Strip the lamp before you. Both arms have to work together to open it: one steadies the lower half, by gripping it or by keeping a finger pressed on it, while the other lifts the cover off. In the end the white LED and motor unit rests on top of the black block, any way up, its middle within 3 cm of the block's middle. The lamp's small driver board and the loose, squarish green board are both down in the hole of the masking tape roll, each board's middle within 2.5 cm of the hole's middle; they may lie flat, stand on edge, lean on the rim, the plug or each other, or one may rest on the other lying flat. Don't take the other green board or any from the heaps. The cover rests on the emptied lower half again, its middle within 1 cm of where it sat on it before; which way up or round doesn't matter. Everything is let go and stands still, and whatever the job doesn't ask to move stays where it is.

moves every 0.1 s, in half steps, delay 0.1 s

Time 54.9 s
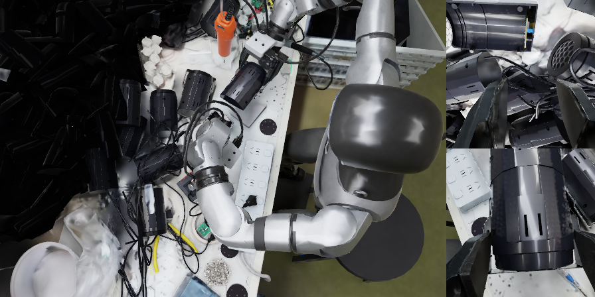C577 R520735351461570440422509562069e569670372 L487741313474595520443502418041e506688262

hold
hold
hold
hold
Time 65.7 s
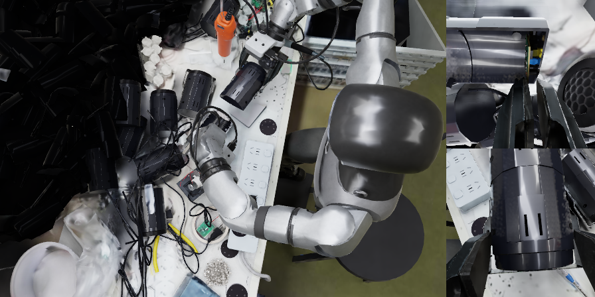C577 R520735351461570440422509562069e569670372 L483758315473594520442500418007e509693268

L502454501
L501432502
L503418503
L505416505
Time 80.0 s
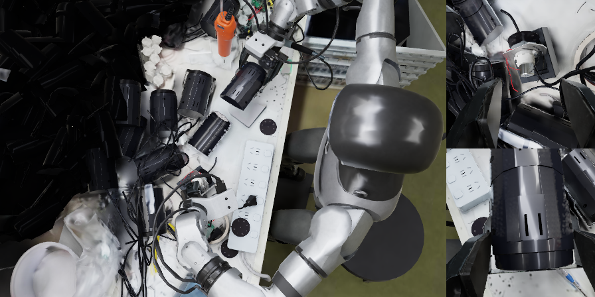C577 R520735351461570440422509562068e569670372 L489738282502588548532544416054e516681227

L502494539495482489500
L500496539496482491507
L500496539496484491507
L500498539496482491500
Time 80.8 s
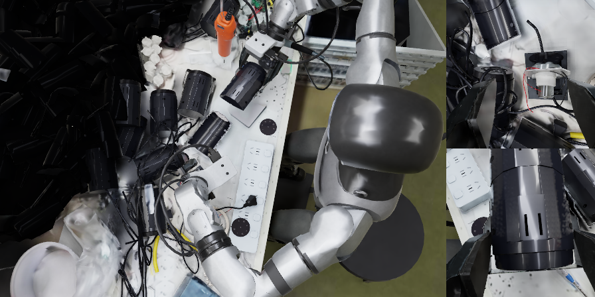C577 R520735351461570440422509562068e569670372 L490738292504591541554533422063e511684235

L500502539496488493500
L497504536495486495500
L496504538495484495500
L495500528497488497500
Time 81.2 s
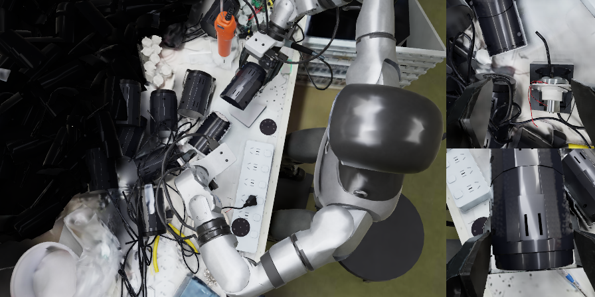C577 R520735351461570440422509562068e569670372 L491740298505592538561528425067e509685240

L495502526497490497513
L497504530497490497513
L498506538497490497508
L497508536497488497500
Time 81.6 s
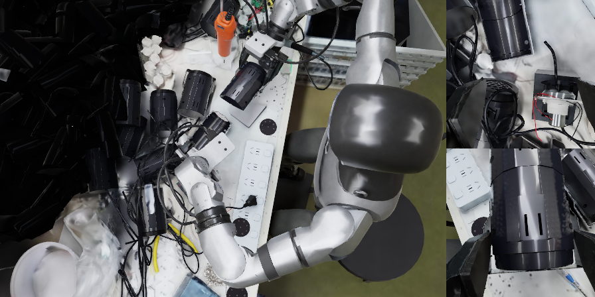C577 R520735351461570440422509562068e569670372 L491742303506593536566523429079e507687245

L495508535497488497500
L495506535497490497500
L494504533497490497500
L494500524498494499500
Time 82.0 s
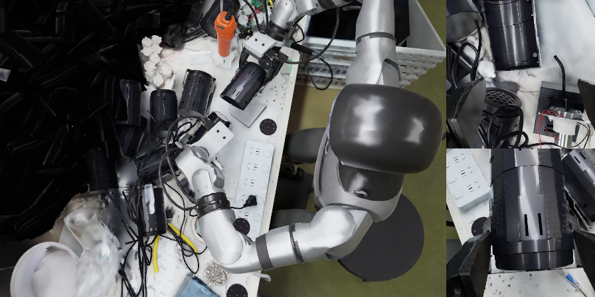C577 R520735351461570440422509562068e569670372 L491744308508594535572519433079e507689251

L495502522498494499500
L496502524498494501500
L497502528500494500500
L496500524500494500500
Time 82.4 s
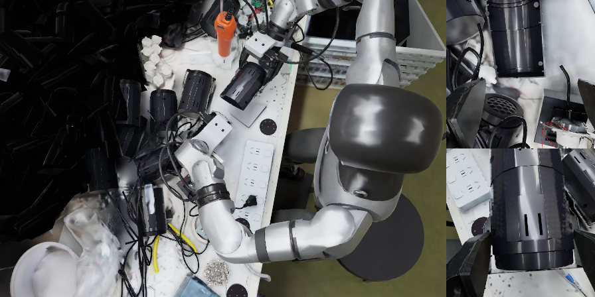C577 R520735351461570440422509562068e569670372 L491746311508594533575516436079e507690255

L496500524500496500500
L496498524500496500500
L495498522
L495496520500498500500
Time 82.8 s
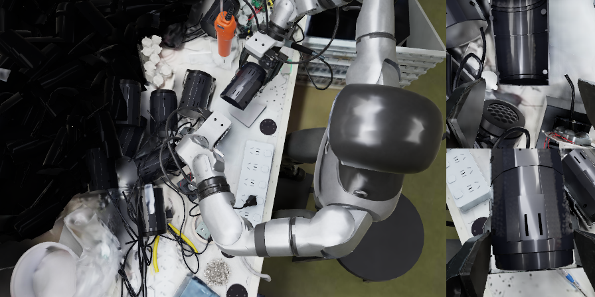C577 R520735351461570440422509562068e569670372 L491748313509594532577514438079e507691258

L497496519500498500500
L497496519
L498496517501498502500
L496494518
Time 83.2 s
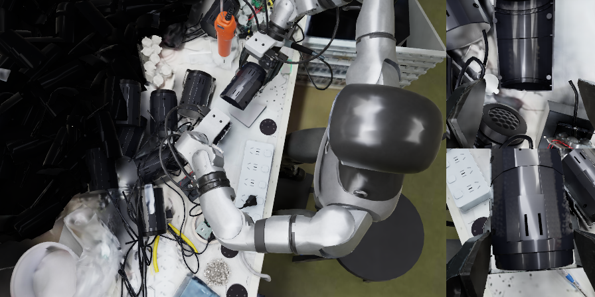C577 R520735351461570440422509562068e569670372 L491749315510594531579512439079e507692261

L498494517
L496494518501500502500
L496494518
L498494517501498502500
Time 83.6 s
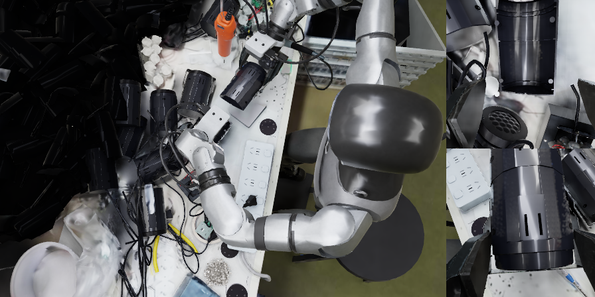C577 R520735351461570440422509562068e569670372 L491749316509595531580512441079e507692262

L498496517
L498496517500498500500
L498496517
L498494517
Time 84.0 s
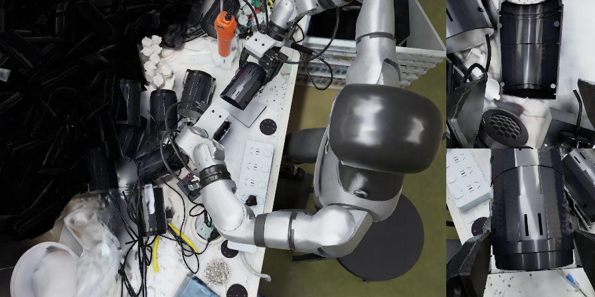C577 R520735351461570440422509562068e569670372 L491750317510595530581510442079e508692264

L498492517
L498490515
L497490513
L499490513
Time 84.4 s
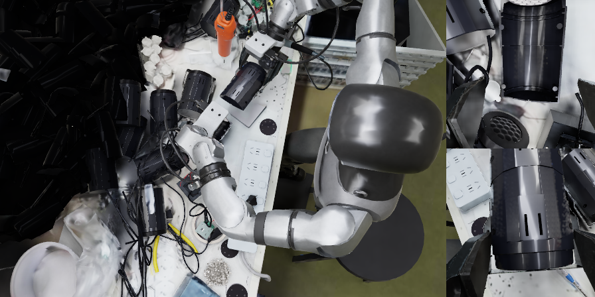C577 R520735351461570440422509562068e569670372 L491750318510595530581510443079e508693265

L499490513
L500492508
L500496506
L499498502
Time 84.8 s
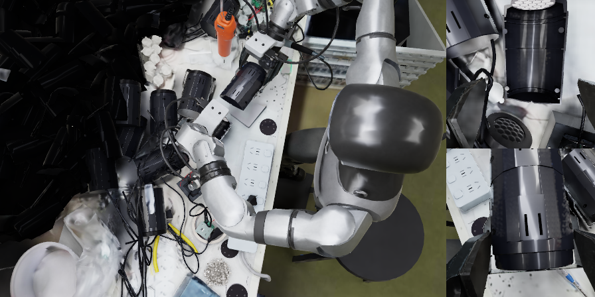C577 R520735351461570440422509562068e569670372 L491749319510595531581511442079e508692266

hold
hold
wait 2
L500512500
L500524500
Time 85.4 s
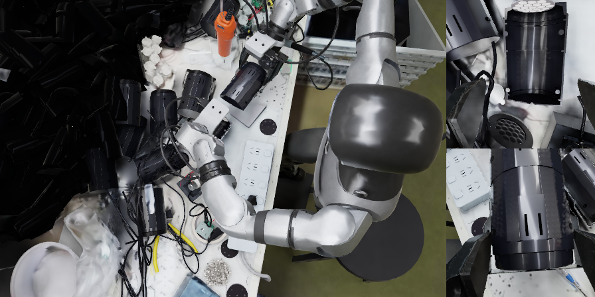C577 R520735351461570440422509562068e569670372 L491749319510595531580511442079e508693266

L500532500
L499536498
L499538498
L499536498
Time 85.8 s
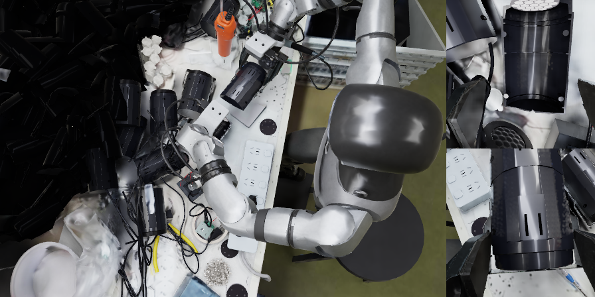C577 R520735351461570440422509562068e569670372 L491754320510594532581511442079e509695268

L499536496
L499538496
L499534496
L497530495
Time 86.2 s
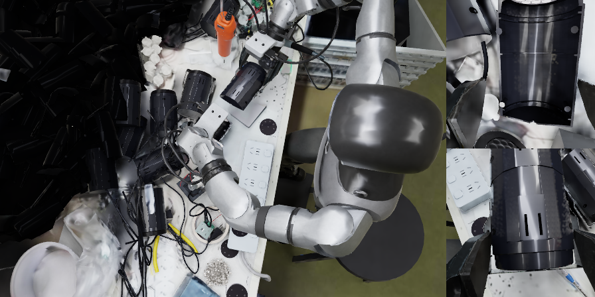C577 R520735351461570440422509562068e569670372 L491759320510594532581511442079e511697270

L501526496
L500520494
L502514493
L505510497
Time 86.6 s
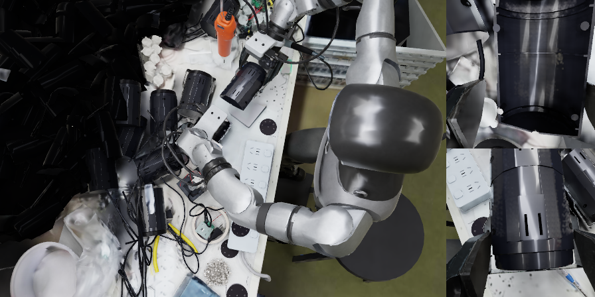C577 R520735351461570440422509562068e569670372 L490762320509594532581511443079e512698272

L505508497
L505508497498502501487
L505508497498502501487
L503506497498502501492
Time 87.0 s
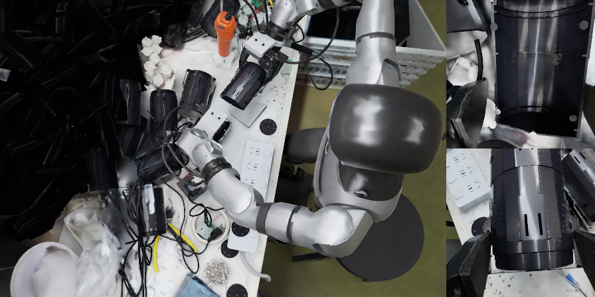C577 R520735351461570440422509562068e569670372 L491762320509594532581511442069e513698272

L504504499
L501504498
hold
L506500498
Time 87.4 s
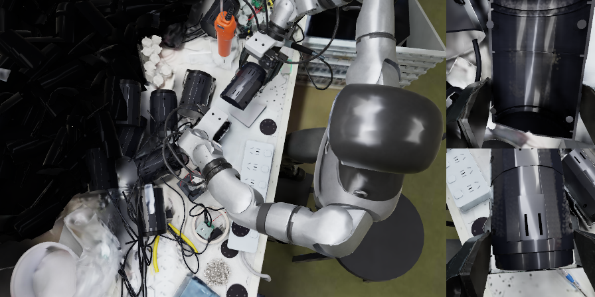C577 R520735351461570440422509562068e569670372 L491762320509594532580512442069e513698271

L512498499
L517500502
L517500502
L511500503
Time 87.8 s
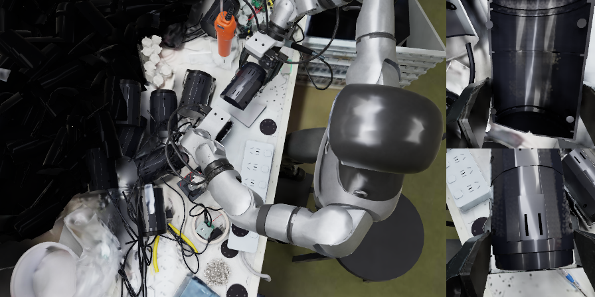C577 R520735351461570440422509562068e569670372 L493763320509595531580511442069e512699270

L506500500
hold
hold
L502500501499500498512
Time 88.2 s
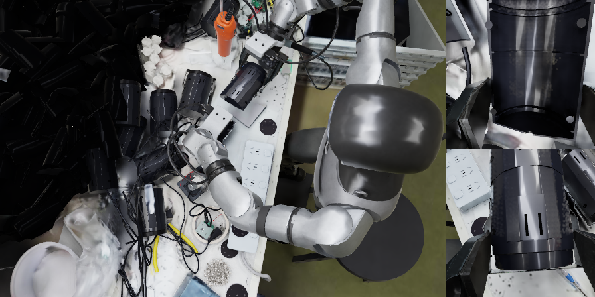C577 R520735351461570440422509562068e569670372 L493763320509595531580511442069e512699270

L502500501499500498512
L500498500502498499508
L501498504
L501496504
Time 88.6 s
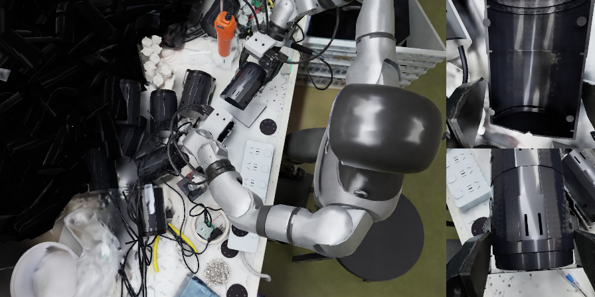C577 R520735351461570440422509562068e569670372 L494763319510595530580510442079e512699270

L497496503
L499498504
L499476502
L498456501
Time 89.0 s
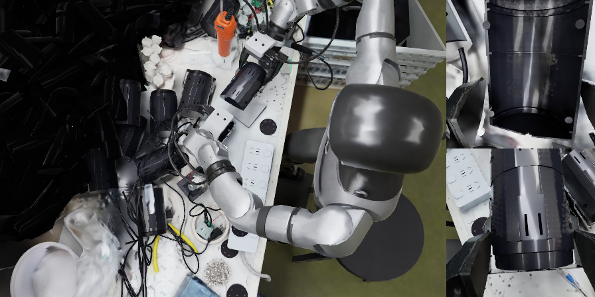C577 R520735351461570440422509562068e569670372 L493762319509595531581511442079e512698269

L502438499
L504436499
L497428480506502492500
L490424463511502489500
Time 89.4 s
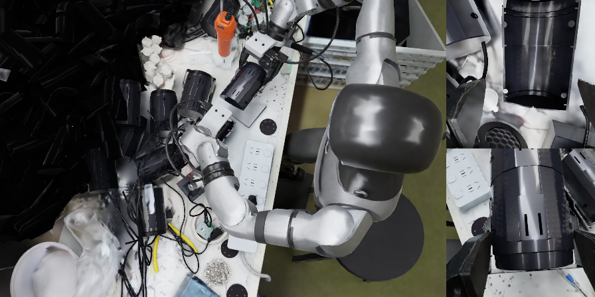C577 R520735351461570440422509562068e569670372 L492751318509595531580512442079e509694263

L484420448517502485500
L489418451521506484500
L488420447525506483500
L487422441526506483500
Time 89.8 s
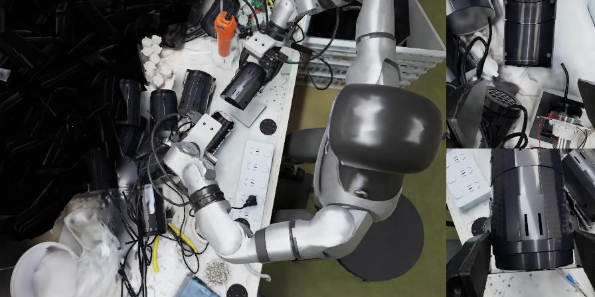C577 R520735351461570440422509562068e569670372 L488739306516591539582510443079e507689251

L487424435530506482500
L488428433530506480500
L491450459521504486500
L496470485513502494500
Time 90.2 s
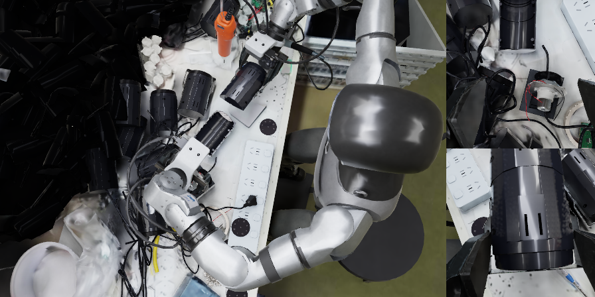C577 R520735351461570440422509562068e569670372 L485729295526582550581510442079e508686241

L501488502508502498500
L500492500
L500494500
L500494500
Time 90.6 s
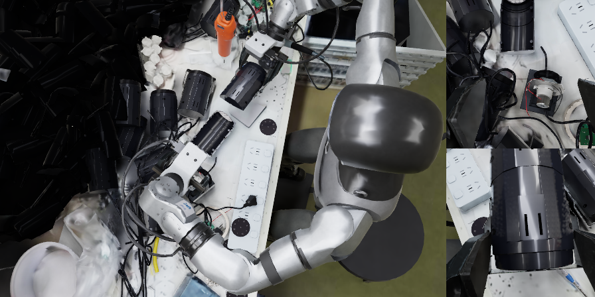C577 R520735351461570440422509562068e569670372 L485728295527581552580511441079e509686240

L500496500
hold
hold
hold
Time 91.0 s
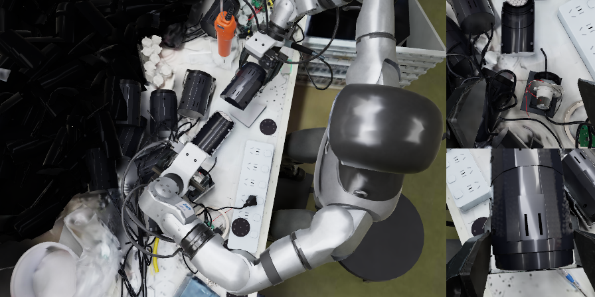C577 R520735351461570440422509562068e569670372 L485727295527580553581511442079e509686240

hold
R484510477501500498490
R465520455503502497490
R456526441505502497490
R457528439505502497490
R455528439507502496490
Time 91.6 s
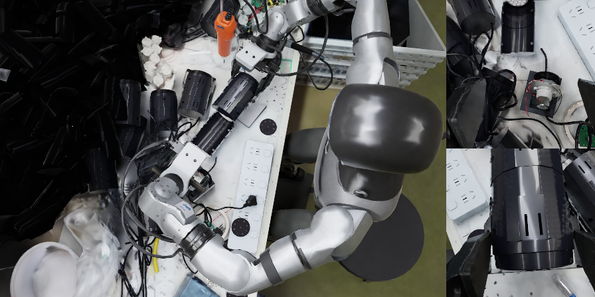C577 R513739343461572442423509563068e564673371 L485727295527580553581511442079e509686240

R456528441505500497490
R457528447505502497490
R462528456
R465524468
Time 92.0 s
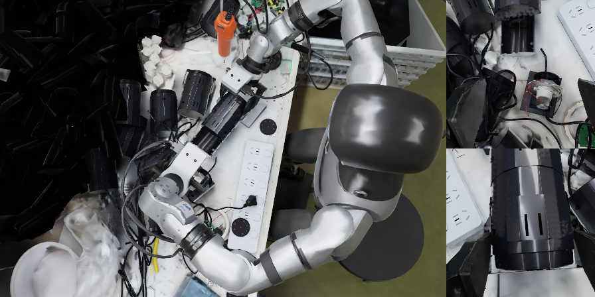C577 R507745333463574444423509563068e557678370 L485727295527580553581511442079e509686240

R469518475504502501490
R476508486
R483508490
R487510491
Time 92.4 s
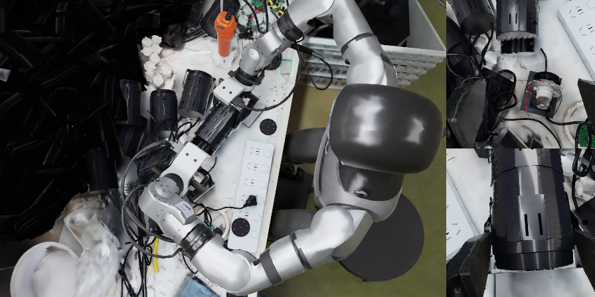C577 R504748330463576446424508565068e553681368 L485727295527580553581511442079e509686240

R487514489
R489512490
R490508492
R492506494
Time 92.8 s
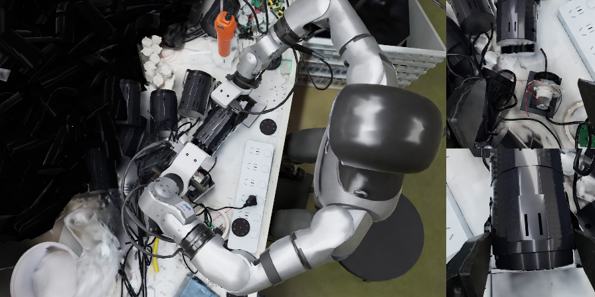C577 R502751329463576446425509565068e551683367 L485727295527580553581511442079e509686240

R492508494
R492508492
R492506492
R494502493
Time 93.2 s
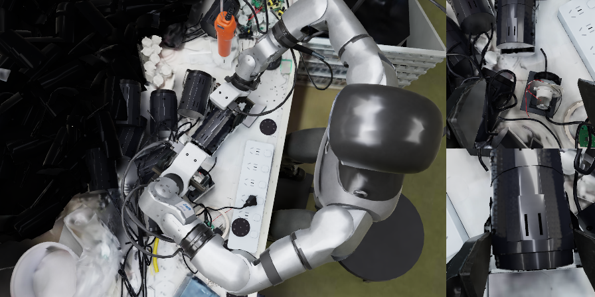C577 R502753328462576446425509565068e550685366 L485727295527580553581511442079e509686240

R497500495
R498498494
R498498494
R498498494
